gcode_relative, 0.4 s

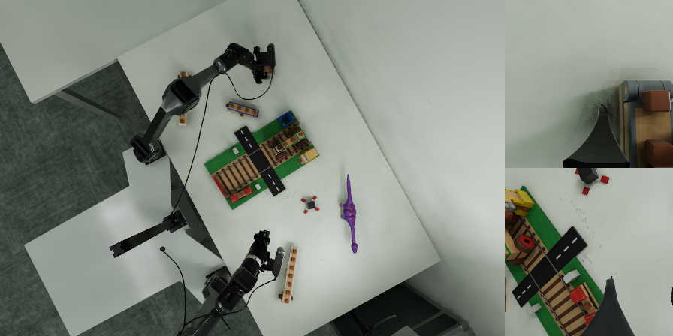R 241 -208 195, 46 18 -87, -53 -73 -43, 47. L 569 374 18, 45 -20 -87, -42 -91 0, 55. Camera 294 -5 1331, 2 4 -100, 88 -47 0

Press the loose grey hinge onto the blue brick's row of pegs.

T1 G91 G1 X0.0 Y0.0 Z0.0 A0.0 B0.0 C0.0 S48.0
T2 G91 G1 X0.2 Y-0.2 Z-0.1 A-0.2 B0.3 C0.2 S12.8
